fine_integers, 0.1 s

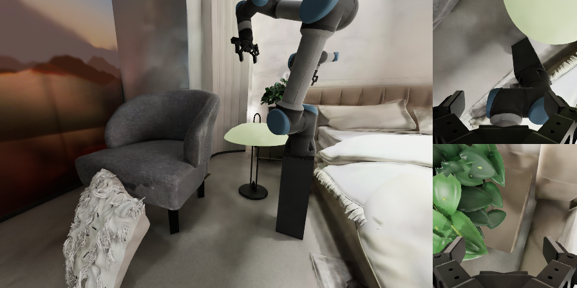R 33 -949 822, 29 -27 -92, -89 -42 -16, 85. L 302 222 869, -21 14 -97, -54 -84 0, 85. Camera -26 1219 664, 45 -86 -24, -88 -47 0
3280,-94862,82215,25219,-16505,6041,8480,30181,22244,86866,-29194,8568,3766,8484

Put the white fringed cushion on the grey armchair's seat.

3175,-94818,82703,25225,-16438,6088,8500,30182,22244,86863,-29192,8567,3778,8467
